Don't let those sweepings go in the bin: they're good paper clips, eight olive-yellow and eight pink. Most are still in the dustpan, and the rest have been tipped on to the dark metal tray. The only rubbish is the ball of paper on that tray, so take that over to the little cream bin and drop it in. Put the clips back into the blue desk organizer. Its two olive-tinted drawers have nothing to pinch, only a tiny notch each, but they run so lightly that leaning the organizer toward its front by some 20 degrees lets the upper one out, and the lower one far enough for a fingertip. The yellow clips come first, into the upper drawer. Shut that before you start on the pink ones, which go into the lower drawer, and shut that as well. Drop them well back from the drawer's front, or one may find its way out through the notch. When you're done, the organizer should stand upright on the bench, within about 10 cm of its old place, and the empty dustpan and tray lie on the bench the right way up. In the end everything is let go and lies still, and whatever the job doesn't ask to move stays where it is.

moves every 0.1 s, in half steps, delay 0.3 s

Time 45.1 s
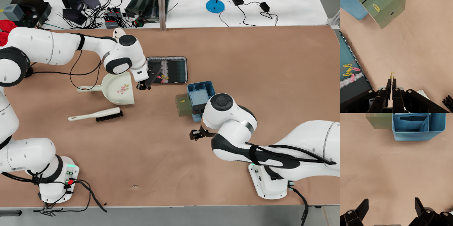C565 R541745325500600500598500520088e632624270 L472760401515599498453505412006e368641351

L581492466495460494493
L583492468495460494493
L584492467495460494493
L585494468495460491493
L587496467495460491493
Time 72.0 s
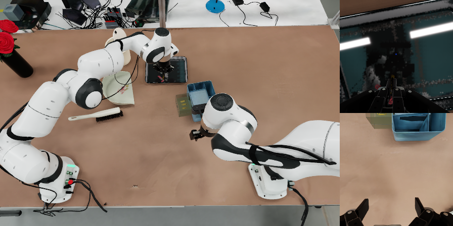C565 R541745325500600500598500520088e632624270 L490786442500600499599500484007e410687358

L491474489
L491480489
L491480489
L492480491
L494482492
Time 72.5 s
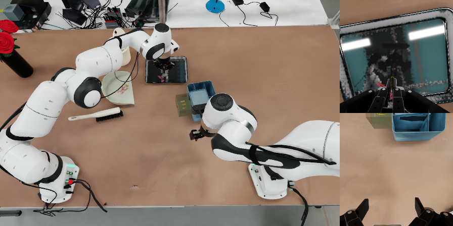C565 R541745325500600500598500520088e632624270 L491781443500600500599500484007e409685358

L495490494
L496498495
L496502495
L497504497
hold
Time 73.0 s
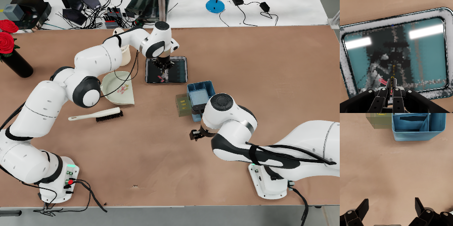C565 R541745325500600500598500520088e632624270 L490777443499600498599500484007e409683357

hold
L503500503
L504500505
L504500505
L504500505
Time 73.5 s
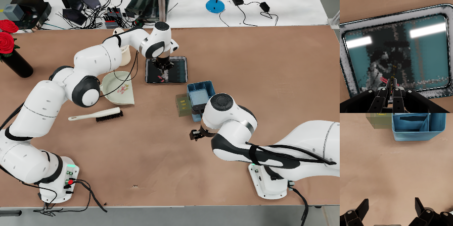C565 R541745325500600500598500520088e632624270 L489778442499600498599501484007e409682357

L504500505
L504500505
L504500505
L503500503
L503500503
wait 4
L509486485502504499493
L517470470503510497493
L523452452503516497493
L523438440504520499493
L519430432506522501493
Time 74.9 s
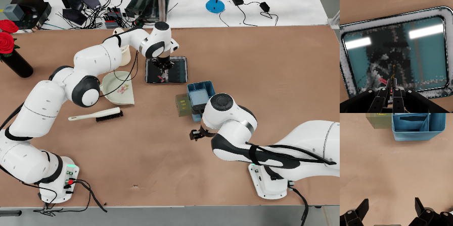C565 R541745325500600500598500520088e632624270 L491777442500600499599499484007e409681357

L517430429506524501493
L514436426507524502493
L514444426507526502493
L514460429510532500493
L514474432513540500493
